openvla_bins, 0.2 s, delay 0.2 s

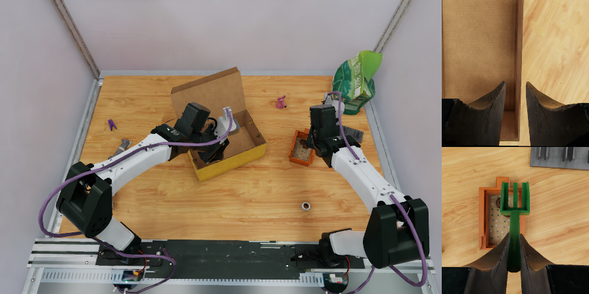R 315 -27 962, 26 -27 93, 94 27 -19, 13. L -4 22 938, 67 13 73, 41 76 -50, 23. Camera 956, -1 -50 -87

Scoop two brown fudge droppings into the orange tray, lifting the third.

139 117 139 133 129 126 0 128 128 128 128 128 128 69
